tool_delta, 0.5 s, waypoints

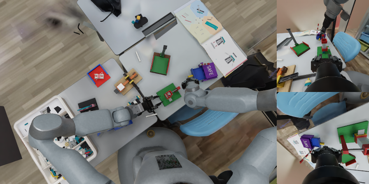R 296 1102 242, 12 86 49, -95 25 -21, 0. L 132 1113 120, 75 55 36, 43 2 -90, 33. Camera 1165, 0 99 15, 100 0 0

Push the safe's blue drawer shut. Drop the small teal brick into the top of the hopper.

R500499500500500500500 L501497509503502495499
